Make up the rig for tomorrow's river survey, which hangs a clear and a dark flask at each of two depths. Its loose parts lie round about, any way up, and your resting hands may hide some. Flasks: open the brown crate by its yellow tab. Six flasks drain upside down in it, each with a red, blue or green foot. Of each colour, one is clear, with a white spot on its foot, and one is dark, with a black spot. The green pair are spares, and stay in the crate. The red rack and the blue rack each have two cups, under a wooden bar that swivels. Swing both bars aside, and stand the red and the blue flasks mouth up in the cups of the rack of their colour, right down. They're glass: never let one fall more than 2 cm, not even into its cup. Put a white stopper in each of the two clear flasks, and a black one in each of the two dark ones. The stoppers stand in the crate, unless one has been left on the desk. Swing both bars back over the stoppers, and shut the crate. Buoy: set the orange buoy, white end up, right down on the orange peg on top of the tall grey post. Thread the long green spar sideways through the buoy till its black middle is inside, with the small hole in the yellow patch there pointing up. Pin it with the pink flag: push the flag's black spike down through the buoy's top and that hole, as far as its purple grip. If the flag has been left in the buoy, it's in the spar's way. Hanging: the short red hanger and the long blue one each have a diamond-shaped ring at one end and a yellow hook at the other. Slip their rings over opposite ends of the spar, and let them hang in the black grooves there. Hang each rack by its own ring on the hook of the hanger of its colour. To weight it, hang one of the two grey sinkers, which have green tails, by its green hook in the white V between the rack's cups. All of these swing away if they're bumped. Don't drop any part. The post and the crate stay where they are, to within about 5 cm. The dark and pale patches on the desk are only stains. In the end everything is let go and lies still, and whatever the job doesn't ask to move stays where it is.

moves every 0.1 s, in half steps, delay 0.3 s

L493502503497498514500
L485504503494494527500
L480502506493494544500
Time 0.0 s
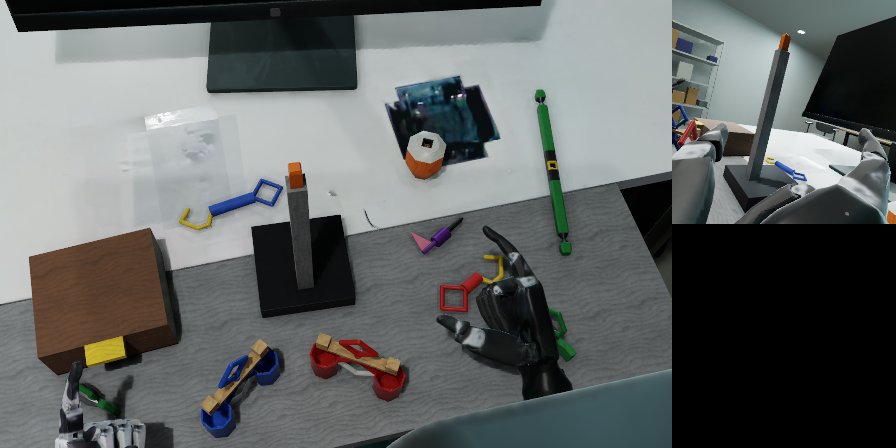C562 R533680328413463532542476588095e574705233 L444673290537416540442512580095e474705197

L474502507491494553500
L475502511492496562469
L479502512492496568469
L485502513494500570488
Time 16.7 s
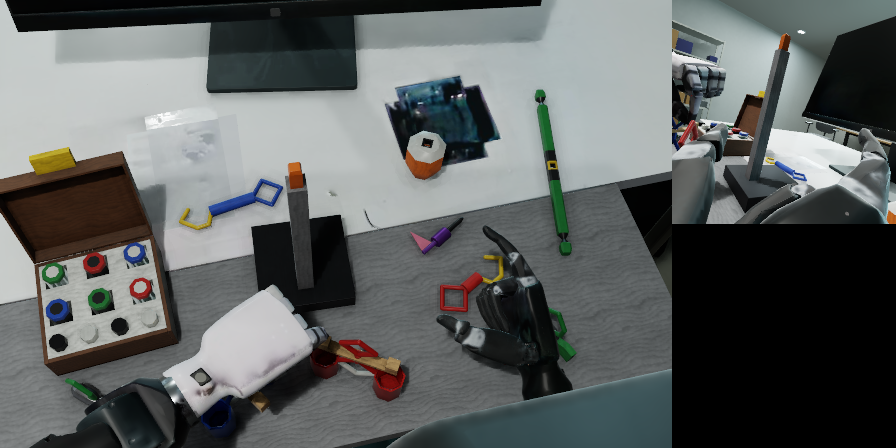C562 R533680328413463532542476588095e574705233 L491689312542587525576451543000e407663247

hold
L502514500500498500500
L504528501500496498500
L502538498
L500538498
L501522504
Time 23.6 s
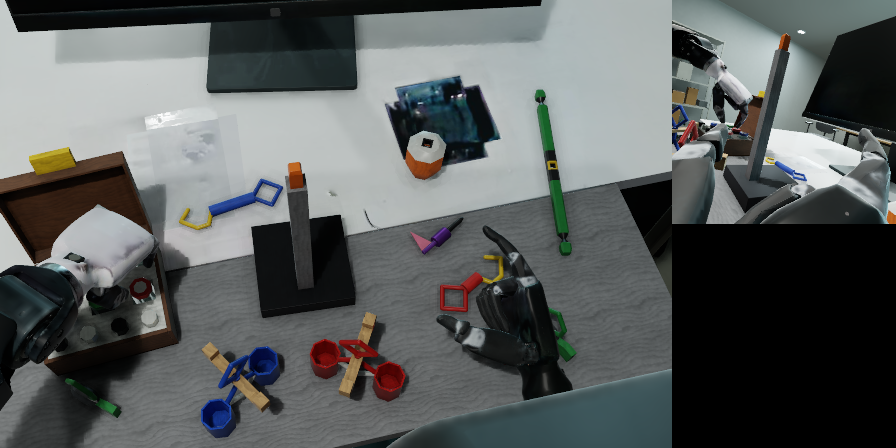C562 R533680328413463532542476588095e574705233 L439696335500600500549500587035e403648254

L500512502
L500526502
L500532500
L503530496
L500526498
L500524498
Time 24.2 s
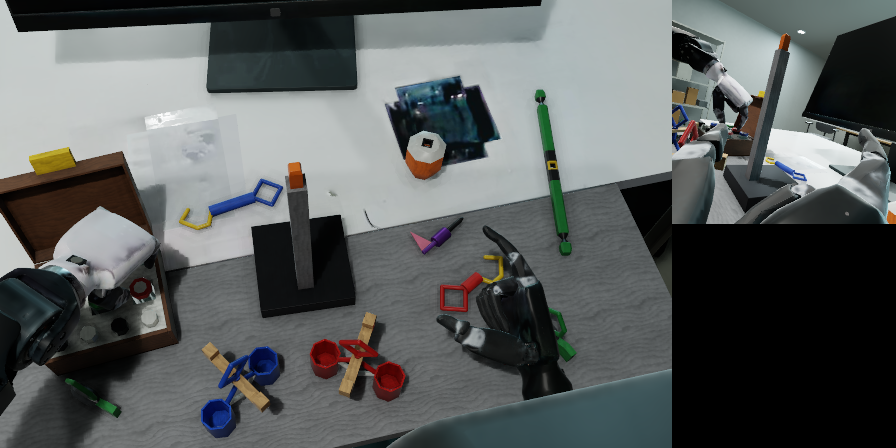C562 R533680328413463532542476588095e574705233 L439699336500600500549500587035e404649254

L498516498
L500508498
L500500500500498500475
L500500502500498500475
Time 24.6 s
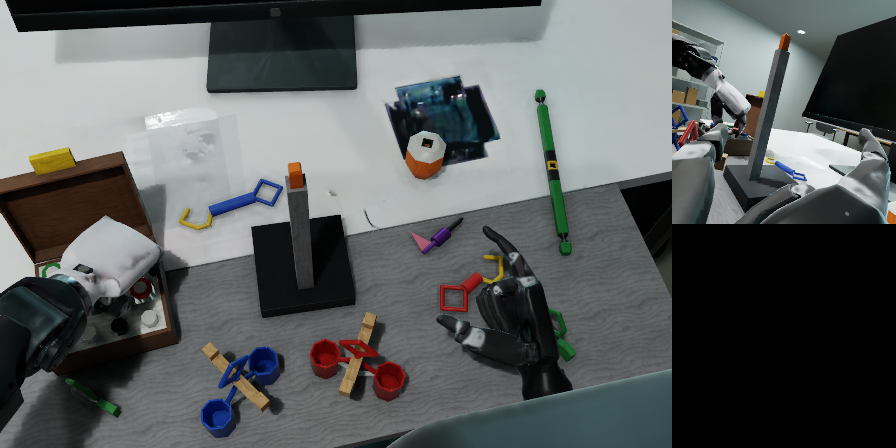C562 R533680328413463532542476588095e574705233 L439703335500600500549500587035e405651254

L500502500500500500488
L500500502500500500495
L500500500500498500495
L500500500500498500495
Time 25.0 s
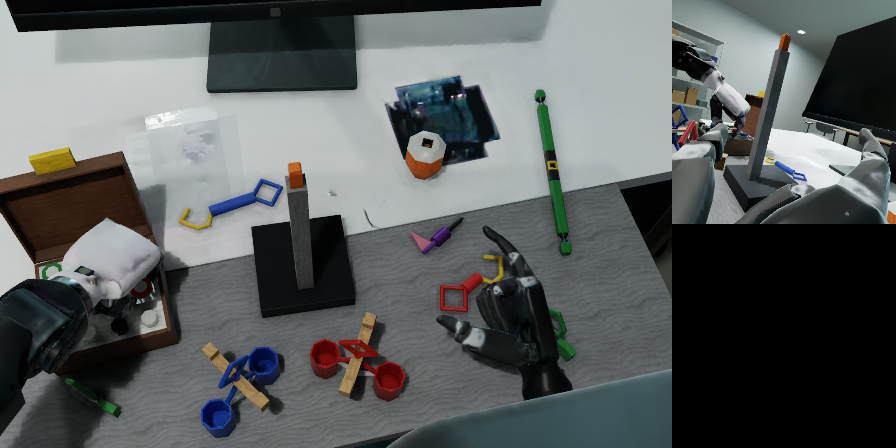C562 R533680328413463532542476588095e574705233 L439704335500600500549500587024e405651254

L500500500500500500505
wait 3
L500490500
L500482502
L496474501
L498466502
L500458502
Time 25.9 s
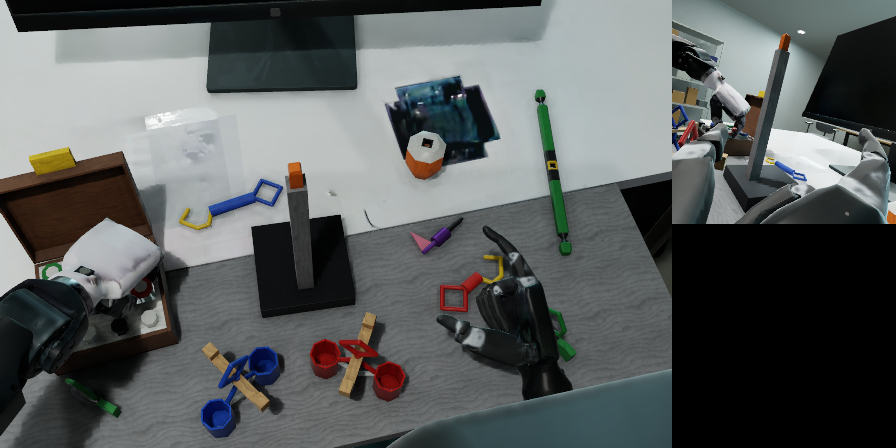C562 R533680328413463532542476588095e574705233 L439704335500600499549500587025e405651254

L499454504
L499452504
L499452504
R501496494492492509500 L511438504507502495500
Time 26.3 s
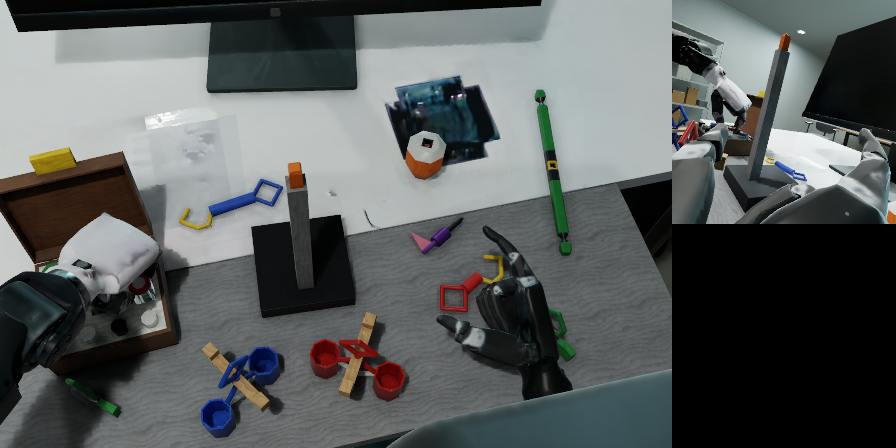C562 R533680328413463532542476588095e574705233 L439700335500600498549502587025e404649254

R500492490484486517500 L519424506512502492500
R495476474478476526460 L550418504524510480500
R490462461477470532460 L577420501534516472500
R481442443479466533463 L590430488537518467500
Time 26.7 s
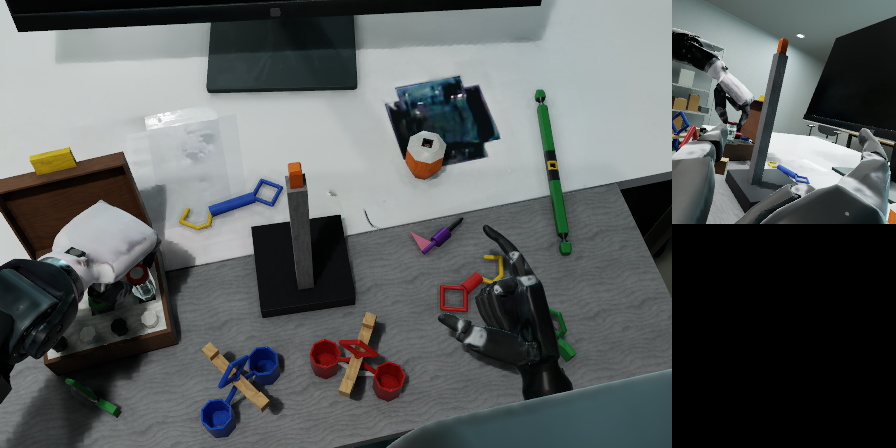C562 R533679328414460531541481589095e574705232 L441691335502600500550499587025e403646254

R475430434481464533484 L591442476537518467500
R468426424485462532493 L584444466538516465500e503556464
R467430422486460528500 L579444461536516462500e508564463
R461440421486456528500e533498488 L573446450537514459500
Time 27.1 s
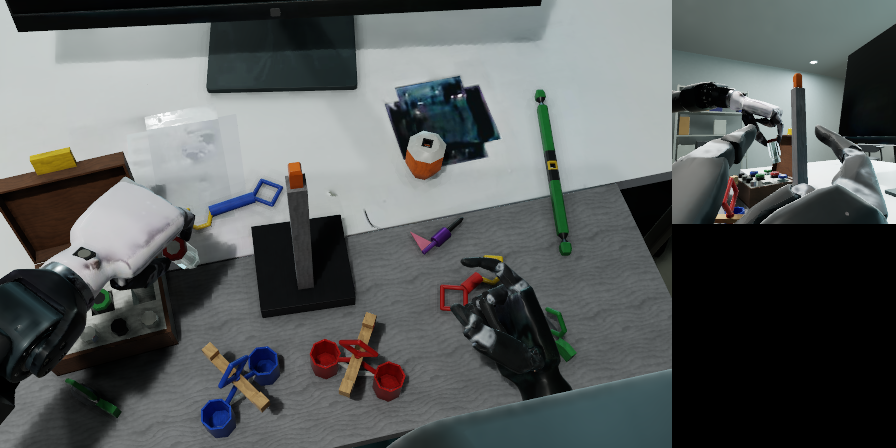C562 R531671321419445521522504597040e576704229 L457676335522595521556470577025e402648251

R459444420488454528500e541498500 L571448443537514459500
R452468433487450524500 L564454433535512456500
R450484445485446525500 L561456429533510456500
R446510473482448529500e517502546 L552464423532508451500
